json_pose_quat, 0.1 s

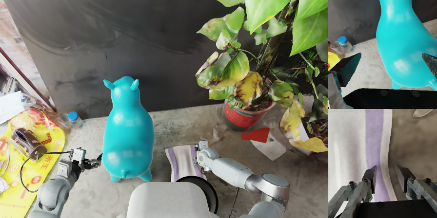R 485 -190 18, 26 3 -96, 10 -99 0, 36. L 417 329 388, 77 -23 -59, -28 -96 0, 101. Camera -39 3 1566, 49 0 -87, -1 -100 -1
{"right": {"position": [0.485, -0.190, 0.018], "rotation": [0.009, -0.990, -0.050, -0.133], "gripper": 0.036}, "left": {"position": [0.417, 0.329, 0.388], "rotation": [0.065, 0.884, -0.125, 0.445], "gripper": 0.101}}

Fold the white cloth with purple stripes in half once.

{"right": {"position": [0.485, -0.190, 0.014], "rotation": [0.008, -0.990, -0.051, -0.133]}}
